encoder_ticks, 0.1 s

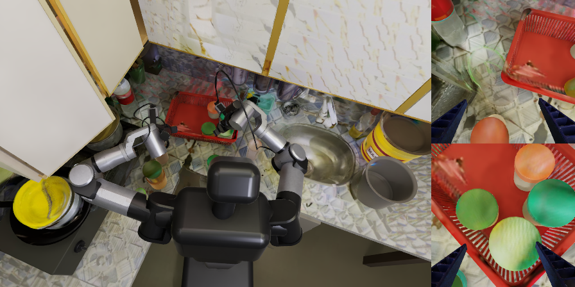R joints -79 -31 40 -83 -62 87 -72, 505 8 133, 36 34 -87, 66 -75 -2, 97. L joints -53 94 -31 -134 63 80 16, 433 306 207, 67 13 -73, 20 -98 0, 102. Camera -193 20 1269, 47 1 -88, 5 -100 1
1148,1691,2501,1100,1342,3035,1226,97,1440,3116,1701,527,2768,2953,2226,102

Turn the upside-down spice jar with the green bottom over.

1071,1706,2601,1056,1241,3061,1300,96,1440,3116,1701,527,2768,2953,2226,103
